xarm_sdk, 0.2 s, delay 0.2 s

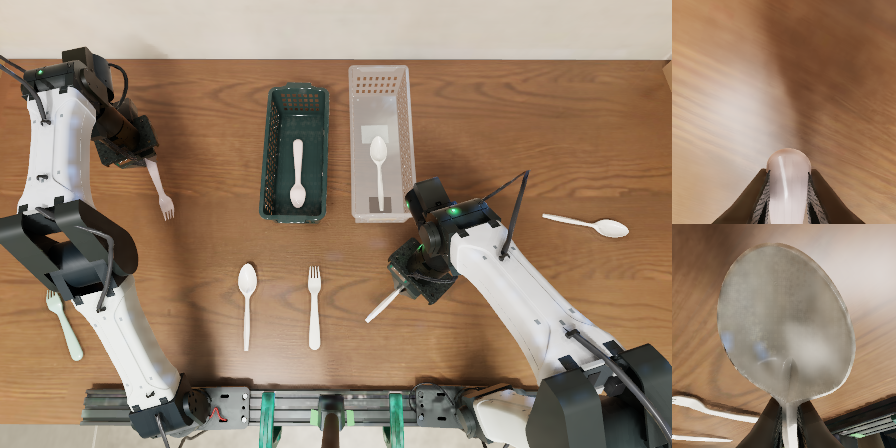R 212 -128 69, -25 25 -93, -75 -66 3, 9. L 474 378 64, 1 0 -100, 43 -90 0, 21. Camera 147 -6 750, 27 0 -96, 0 -100 0
right.set_servo_cartesian([212.4, -128.2, 69.1, 178.2, 20.8, -49.6])
right.set_gripper_position(85)
left.set_servo_cartesian([474.1, 378.0, 64.2, 179.8, -0.8, 25.7])
left.set_gripper_position(190)

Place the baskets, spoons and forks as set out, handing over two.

right.set_servo_cartesian([203.7, -84.1, 67.7, 178.4, 20.0, -26.8])
right.set_gripper_position(4)
left.set_servo_cartesian([473.2, 377.4, 66.2, 179.8, -0.8, 24.7])
left.set_gripper_position(0)
